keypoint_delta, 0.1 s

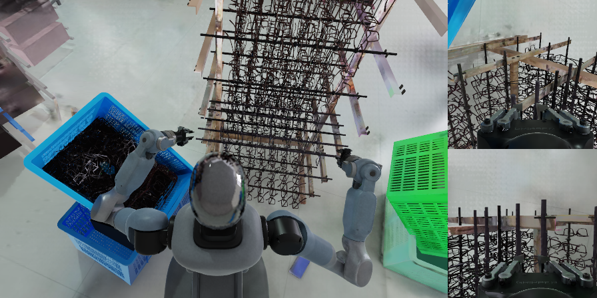R 574 935 627, 13 67 73, -9 74 -67, 22. L -138 936 732, 43 65 63, 10 -73 68, 22. Camera 1676, 2 82 57, 100 -2 0

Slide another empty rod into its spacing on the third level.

R499498494500495503500502497 L500498493502497503500503497
